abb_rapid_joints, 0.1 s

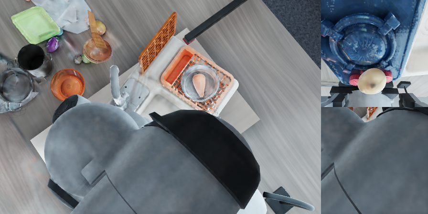R joints 17 5 -9 -169 -6 133 48, 162 6 159, -64 -18 -75, 20 -98 6, 58. Camera 130 -9 1122, 14 -11 -98, -60 -80 0
MoveAbsJ [16.6,5.1,-9.3,-169.0,-6.5,132.9,47.6], vmax, fine, tool0;
g_MoveTo 57.6;

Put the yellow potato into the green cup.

MoveAbsJ [16.5,7.9,-8.9,-168.1,-4.9,133.3,47.4], vmax, fine, tool0;
g_MoveTo 57.2;
